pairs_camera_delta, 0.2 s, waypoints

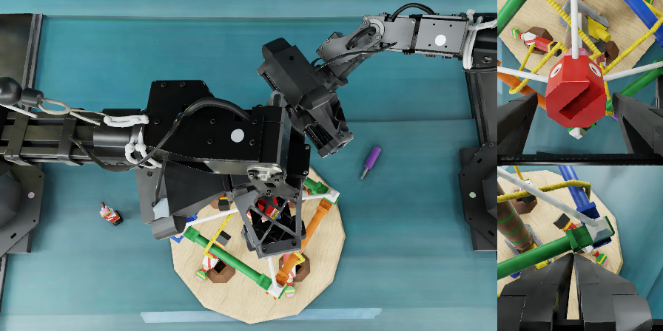R 24 -34 625, -61 58 53, -56 -80 23, 0. L 17 43 530, -1 28 96, -21 -94 27, 59. Camera 775, 1 -28 -96

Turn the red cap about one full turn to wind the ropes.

R: position x=+0 y=+0 z=+0 | L: position x=-2 y=-2 z=-3 rotation rx=-0.1 ry=+0.3 rz=-0.1 grip=+1
